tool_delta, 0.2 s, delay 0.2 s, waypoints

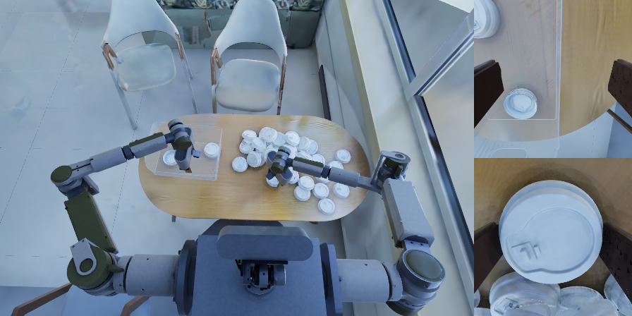R 174 1240 480, 0 100 1, -52 -1 85, 76. L -220 1073 496, 0 100 0, -10 0 -99, 84. Camera 1268, -1 90 43, 100 1 0

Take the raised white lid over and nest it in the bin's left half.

R509501478499500500459 L512500499501508499500
